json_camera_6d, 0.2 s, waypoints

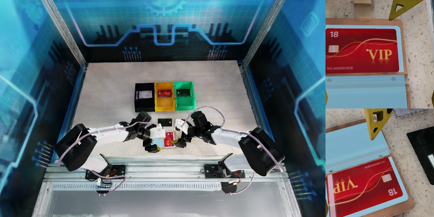R 72 141 954, -77 18 61, 23 -81 53, 90. L -19 175 941, 68 40 61, 2 82 -57, 89. Camera 942, -1 -50 -86
{"right": {"position": [0.072, 0.141, 0.954], "rotation": [-0.598, -0.554, -0.580, 0.233, -0.812, 0.535], "gripper": 0.090}, "left": {"position": [-0.019, 0.175, 0.941], "rotation": [0.731, -0.400, -0.553, 0.020, 0.822, -0.569], "gripper": 0.089}}

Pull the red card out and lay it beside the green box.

{"right": {"position": [0.067, 0.149, 0.942], "rotation": [-0.544, -0.439, -0.715, -0.002, -0.851, 0.525], "gripper": 0.090}, "left": {"position": [-0.005, 0.158, 0.947], "rotation": [0.734, -0.381, -0.562, 0.047, 0.855, -0.517], "gripper": 0.089}}
